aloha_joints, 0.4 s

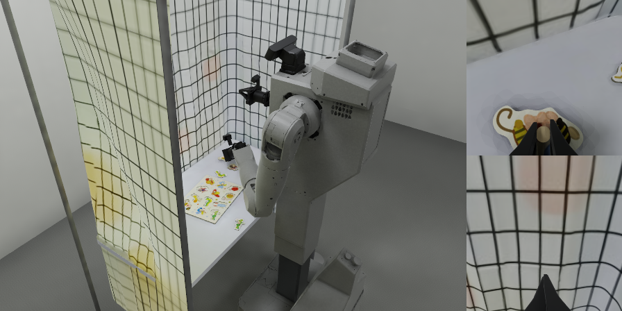R joints 14 -6 -4 139 -8 -36 -2, 508 -241 409, 100 2 -2, 2 -100 0, 0. L joints 10 -1 -45 -80 21 35 -24, 562 -188 29, 70 -32 -64, -41 -91 1, 11. Camera -586 1283 1305, 49 -66 -56, -80 -60 0
[0.178, -0.023, -0.780, -1.403, 0.374, 0.618, -0.422, 0.12, 0.244, -0.100, -0.071, 2.423, -0.136, -0.636, -0.028, 0.00]

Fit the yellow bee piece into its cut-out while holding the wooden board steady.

[0.211, 0.230, -0.836, -1.607, 0.409, 0.577, -0.186, 0.00, 0.244, -0.100, -0.071, 2.423, -0.136, -0.636, -0.028, 0.00]
